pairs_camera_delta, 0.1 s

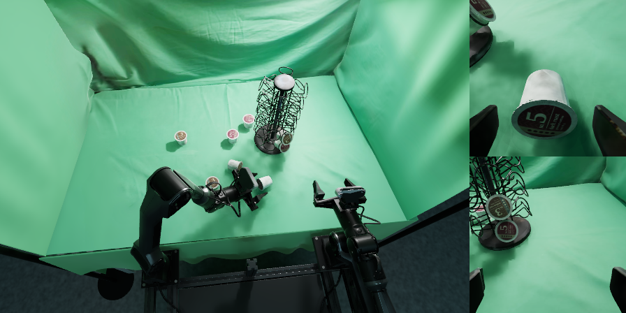R 313 90 909, -13 -68 72, 99 -5 13, 100. L 88 104 1038, 78 -18 60, 44 84 -32, 75. Camera 991, -1 -49 -87

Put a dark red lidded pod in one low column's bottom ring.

L: position x=+1 y=+0 z=+4 rotation rx=-0.5 ry=-0.7 rz=-0.3 grip=-1
